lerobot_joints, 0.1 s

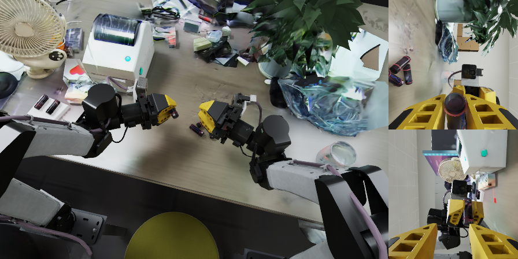R joints 26 103 37 66 -43 89, 332 -5 176, 34 94 1, 1 0 -100, 33. L joints -16 94 28 57 42 -86, 341 86 148, 52 -84 -13, 9 -10 99, 18. Camera 24 -7 698, 43 3 -90, 20 -98 7
{"right_j1.pos": 26.3, "right_j2.pos": 103.5, "right_j3.pos": 37.0, "right_j4.pos": 66.3, "right_j5.pos": -43.2, "right_j6.pos": 89.1, "right_grip.pos": 35, "left_j1.pos": -16.1, "left_j2.pos": 93.9, "left_j3.pos": 27.6, "left_j4.pos": 56.8, "left_j5.pos": 41.9, "left_j6.pos": -85.6, "left_grip.pos": 19}

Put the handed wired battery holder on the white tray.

{"right_j1.pos": 24.4, "right_j2.pos": 99.6, "right_j3.pos": 33.4, "right_j4.pos": 60.9, "right_j5.pos": -45.6, "right_j6.pos": 87.0, "right_grip.pos": 36, "left_j1.pos": -9.5, "left_j2.pos": 82.4, "left_j3.pos": 27.9, "left_j4.pos": 36.2, "left_j5.pos": 48.4, "left_j6.pos": -71.0, "left_grip.pos": 4}
